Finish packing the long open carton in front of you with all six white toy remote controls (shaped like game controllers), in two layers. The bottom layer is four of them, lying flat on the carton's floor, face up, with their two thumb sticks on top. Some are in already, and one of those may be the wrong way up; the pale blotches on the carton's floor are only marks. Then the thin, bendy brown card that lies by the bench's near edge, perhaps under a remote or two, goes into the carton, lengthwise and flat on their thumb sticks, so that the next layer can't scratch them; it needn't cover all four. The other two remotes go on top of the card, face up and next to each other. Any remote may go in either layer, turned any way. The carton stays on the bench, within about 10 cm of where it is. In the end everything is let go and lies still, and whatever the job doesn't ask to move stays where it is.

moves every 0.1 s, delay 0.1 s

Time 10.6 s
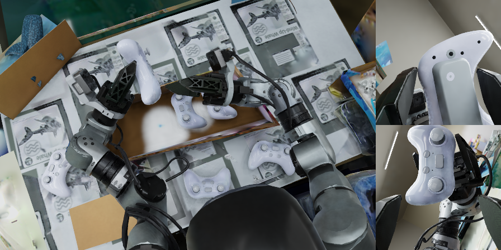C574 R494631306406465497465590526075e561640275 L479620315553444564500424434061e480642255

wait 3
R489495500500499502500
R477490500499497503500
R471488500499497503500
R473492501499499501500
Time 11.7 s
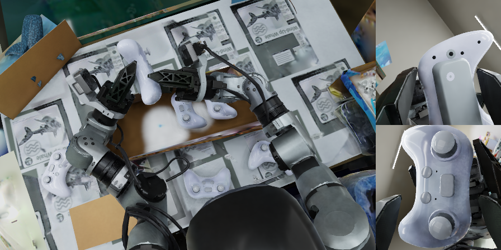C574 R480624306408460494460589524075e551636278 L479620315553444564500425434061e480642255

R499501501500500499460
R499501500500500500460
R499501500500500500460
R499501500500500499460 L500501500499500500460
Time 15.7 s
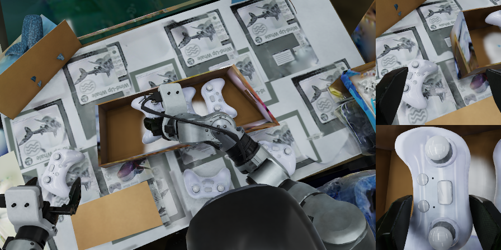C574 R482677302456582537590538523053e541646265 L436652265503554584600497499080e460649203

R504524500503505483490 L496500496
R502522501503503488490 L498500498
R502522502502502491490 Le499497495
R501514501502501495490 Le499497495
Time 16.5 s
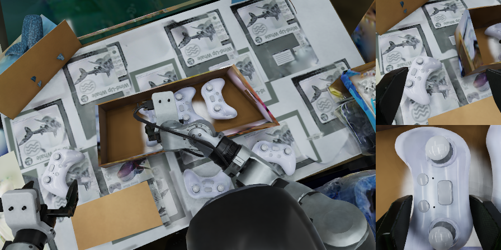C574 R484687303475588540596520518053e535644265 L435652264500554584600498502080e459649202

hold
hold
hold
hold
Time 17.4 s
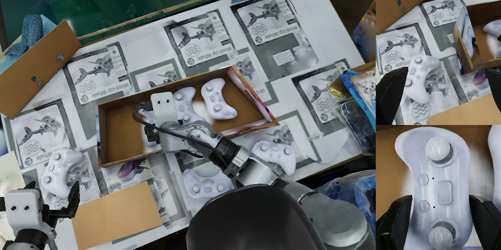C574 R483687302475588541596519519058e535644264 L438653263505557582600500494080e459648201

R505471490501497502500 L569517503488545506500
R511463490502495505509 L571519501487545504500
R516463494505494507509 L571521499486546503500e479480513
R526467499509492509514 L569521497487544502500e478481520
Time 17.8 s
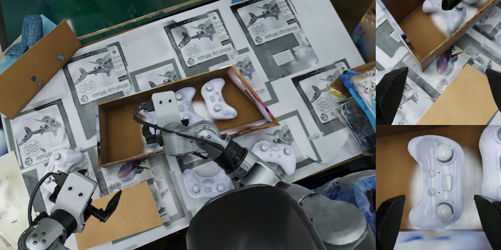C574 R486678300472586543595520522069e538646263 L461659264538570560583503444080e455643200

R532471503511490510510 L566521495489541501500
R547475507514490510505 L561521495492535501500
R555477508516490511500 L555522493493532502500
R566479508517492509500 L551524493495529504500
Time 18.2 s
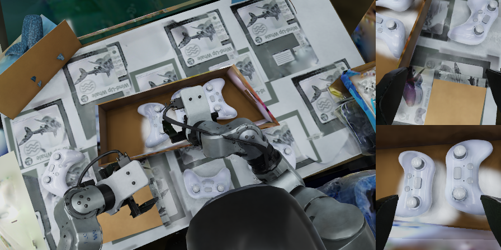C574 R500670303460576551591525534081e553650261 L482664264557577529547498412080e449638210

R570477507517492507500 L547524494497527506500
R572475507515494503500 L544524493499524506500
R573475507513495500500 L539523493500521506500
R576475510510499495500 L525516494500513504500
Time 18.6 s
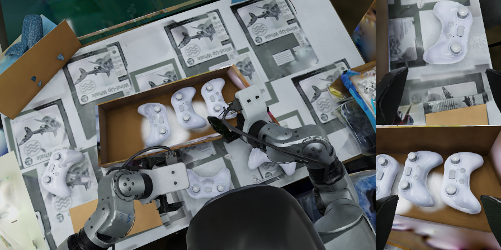C574 R525664305451563560586523546081e577648255 L498671263558581509517499401080e449640222

R577476510508500492500 L511509497500506502500
R572477510505502490500 L502503499
R569479509503504489500 L502500501
R562481509501506490500 L502499502
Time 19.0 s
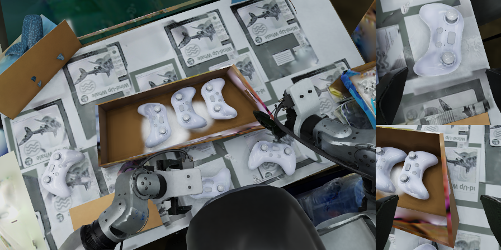C574 R550657307455563563586511550081e593638248 L502675262556582504509498400080e451641225

R558484508500507490500e521465487 L502499502
R539488506500505494500e514475491 L501498502
R521491506501504498500 L501499501
R509494505502503500500
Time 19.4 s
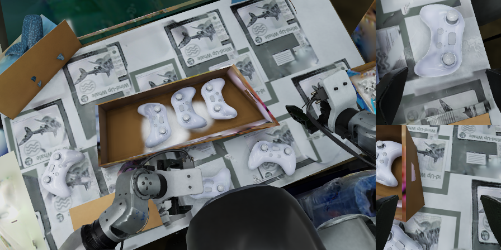C574 R565653309464568564589503546081e599628245 L503675262556582504509499400080e451641226

R508497503
R508497502
R507498502
R506499501
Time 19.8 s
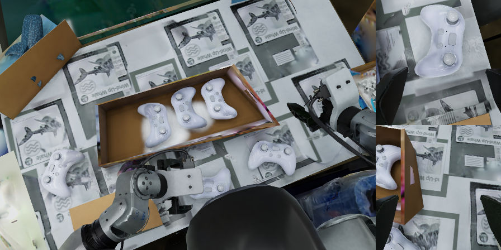C574 R565652309464567565589503546081e599628245 L503674262557582504509499400080e451641226

R504499501
R503499500
hold
hold
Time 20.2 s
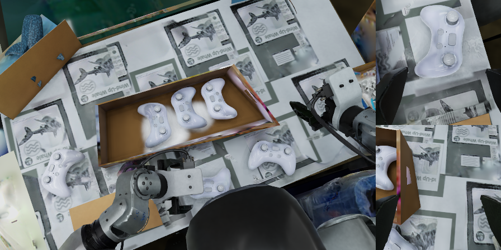C574 R567652310466567566590502544081e599628244 L503674262557582504509499400080e451641226

hold
hold
L506507501500501502500
L513515501500502503500
L517521500499503504500
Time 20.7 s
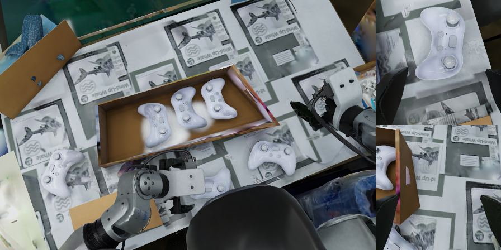C574 R567652310466567566590502544081e599628244 L505675263556582504507500400080e452642227

L516524499499503505500
L514524499499503504500
L513525499500502503500
L512525499
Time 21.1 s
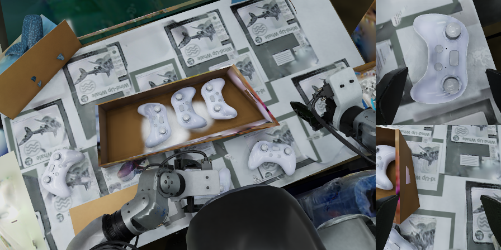C574 R567652310466567566590502544081e599628244 L511682263553584502503500400080e456646231

L512525499
L507516500
L502508500
L500503499499500501460
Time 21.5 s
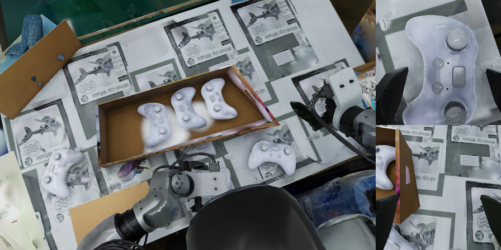C574 R567652310466567566590502544081e599628244 L514689263553585502503501400080e460648231

L500501499499500501460
L500501499499500501460
L499501499500500500460
L499501500500500500460
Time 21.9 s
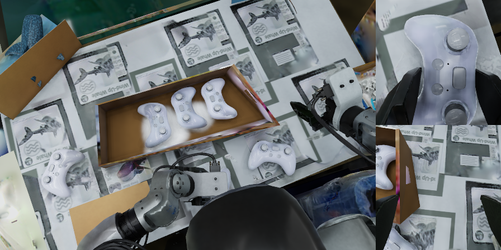C574 R567652310466567566590502544081e599628244 L515689263552585502503500400052e460649232

L500501500500500500460
L500491499
L499482499
L500475500
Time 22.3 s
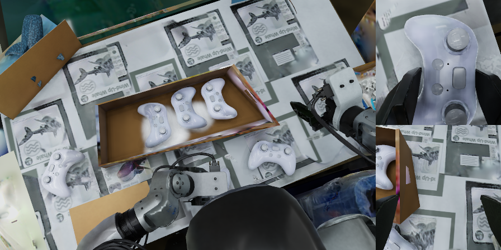C574 R567652310466567566590502544081e599628244 L514688263551586502503500400052e460648232

L501474501
L501483500
L501491499
L501496499
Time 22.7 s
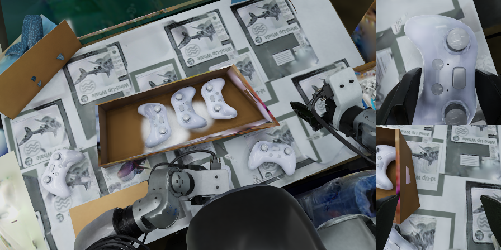C574 R567652310466567566590502544081e599628244 L514682263551586503504501400052e459647235

L502497500
L501498501
L501498501
L501498501
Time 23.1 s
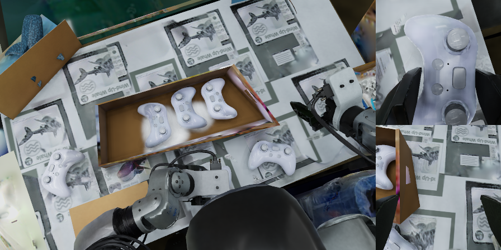C574 R567652310466567566590502544081e599628244 L514681263551586502504501400052e459646235

hold
hold
hold
hold
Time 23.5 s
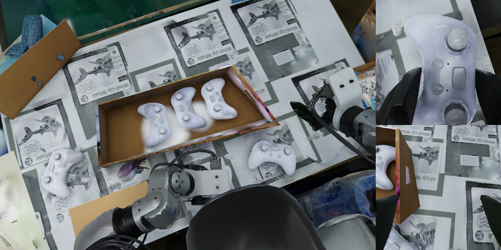C574 R567652310466567566590502544081e599628244 L514681263552586503503501400052e459646234

L497489502509506495490
L493478503518511491490
L490468504524513488490
L493461506525513485490
L491458508523507482490
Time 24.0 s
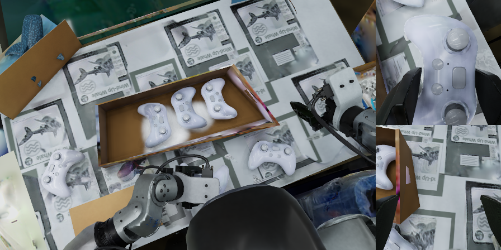C574 R567652310466567566590502544081e599628244 L511675263560579511493519402052e453643226

L488457509520502480490
L482461515511489477490
L476464519504480474490
L471470523494471474490
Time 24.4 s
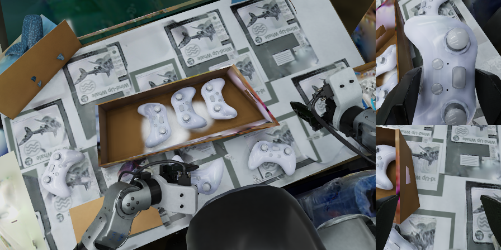C574 R567652310466567566590502544081e599628244 L506662266576559526503536407052e449639213

L469473524489466475490
L469478526484463478490
L469483525481461480490
L469488525481462484490
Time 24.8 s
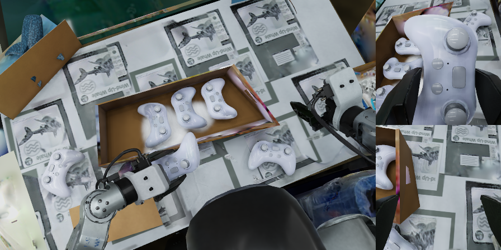C574 R567652310466567566590502544081e599628244 L496654274575542551549517414052e450639207

L469494525482462488490
L472500523484465493490
L474504519486469497490
L475509516487473500490
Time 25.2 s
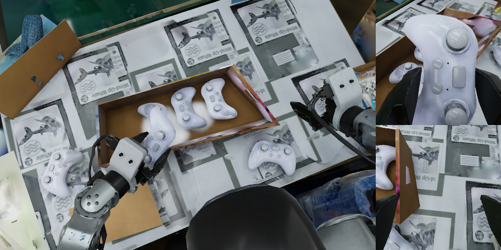C574 R567652310466567566590502544081e599628244 L486649284553543573582496443052e451642212

L475510515488475501490
L475514514487476503490
L476515514487477504490
L475525513484477504490e498494519
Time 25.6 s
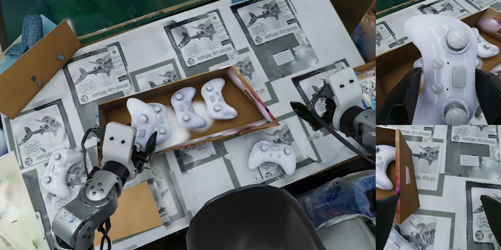C574 R567652310466567566590502544081e599628244 L477651291527552581596493472052e453645222

L474533513481476503490e498493518
L476540511479477503490
L481543509479480502490
L487544504481486501490
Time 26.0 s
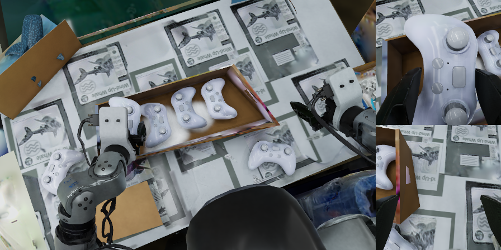C574 R567652310466567566590502544081e599628244 L469660296503568573600495500052e453643229

L489542502483489501490
L490538502485491502490
L490536503486492502490
L492535504489494502490
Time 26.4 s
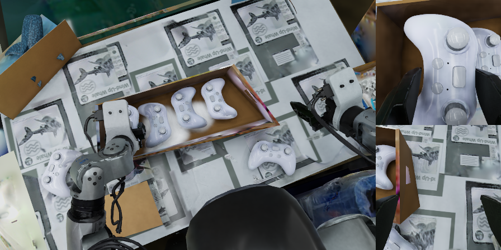C574 R567652310466567566590502544081e599628244 L466674298495581558599496514052e457644234

L493535504491495502490
L495529505495497502490
L495524505497499502490
L497513503
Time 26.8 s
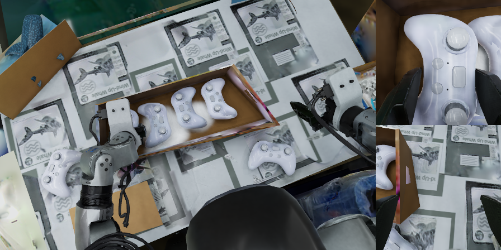C574 R567652310466567566590502544081e599628244 L464685299491586550598499519052e459645237

L498505502
hold
hold
hold
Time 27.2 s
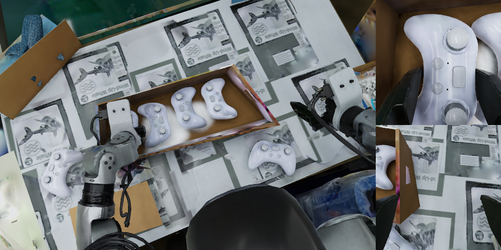C574 R567652310466567566590502544081e599628244 L464687300491587549598500519052e459645237

hold
hold
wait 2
L500500500500500500514
L500500500500500500513
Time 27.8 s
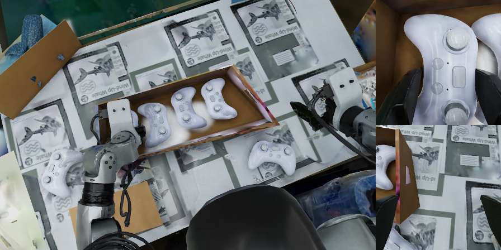C574 R567652310466567566590502544081e599628244 L464687300490587549598500519052e459645237

L500500500500500500511
hold
hold
hold
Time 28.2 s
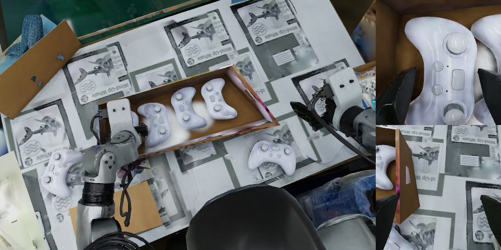C574 R567652310466567566590502544081e599628244 L464687300490586549598500519063e459645237

hold
L501486494503502499500
L503472489506504498500
L505461485510507497486
L504460484511508497486
L502462482513511498470
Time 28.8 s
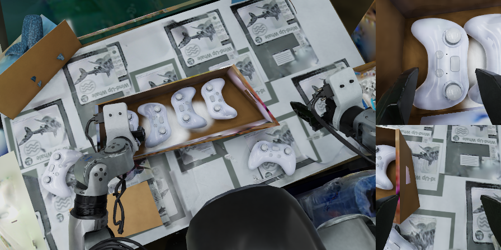C574 R567652310466567566590502544081e599628244 L464679296494583556599498514055e456645232

L502464481514513499477
L501467477515516500487
L500468475515518502500
L497473474513518504500
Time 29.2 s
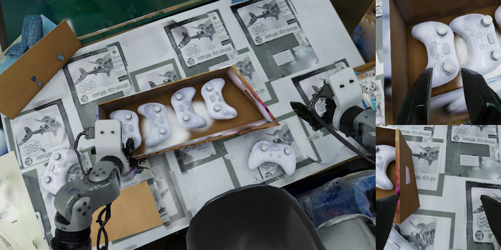C574 R567652310466567566590502544081e599628244 L465668288506574567600495497029e451642220

L497476475511518505500
L496483475507517505500
L495488474504517506500
L495496471500519506500
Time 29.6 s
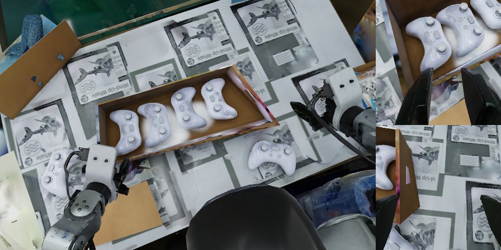C574 R567652310466567566590502544081e599628244 L465664277519569570597499475028e449636205

L495502468498521507500
L494507464496524507500
L493509462495527508500
L492512457494530508500
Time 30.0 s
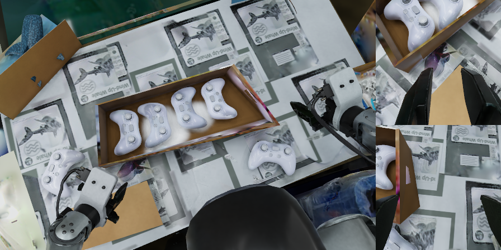C574 R567652310466567566590502544081e599628244 L464666263533574558587500451028e450628193

L491514455495532508500
L491516454496531508500
L492518454496531508500
L494519458497527507500
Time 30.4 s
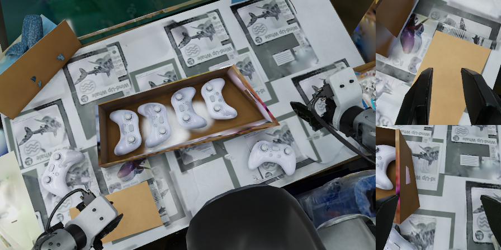C574 R567652310466567566590502544081e599628244 L463671248546580539563502422028e453623186

L495520461498525506500
L497515473498515503500
L498508485498507501500
L500503492
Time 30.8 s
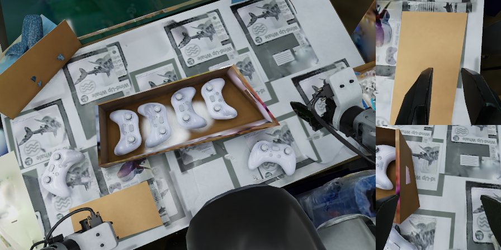C574 R567652310466567566590502544081e599628244 L461677238548584526540505409028e455623184

L500502495
L500502495
L500502495
L499502496
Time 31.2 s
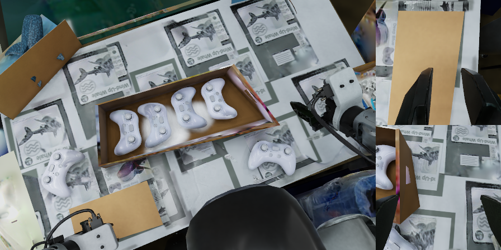C574 R567652310466567566590502544081e599628244 L461677237549584525540505408028e455622184

hold
hold
hold
hold
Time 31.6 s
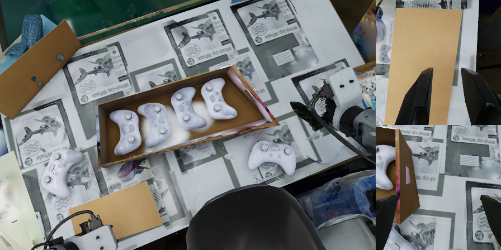C574 R567652310466567566590502544081e599628244 L461677237549584525540504408028e455623184

hold
L501513496500502501500
L501526492501503501500
L500530492501504502500
L501528491500504501500
L502521493500503501500
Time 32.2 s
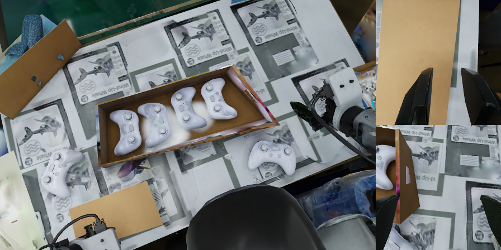C574 R567652310466567566590502544081e599628244 L461685235548584524537505407028e455625184

L502517494
L501515497
L500514499
L501509499
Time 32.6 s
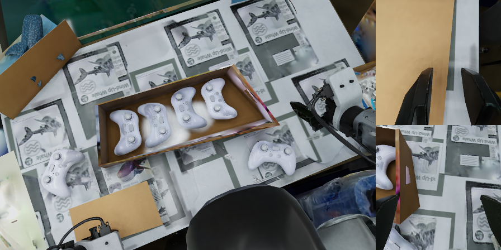C574 R567652310466567566590502544081e599628244 L461691233548584523536505407028e456628185

L501505499
L501501500500501500495
L500501500500501500495
L500500501500501500493
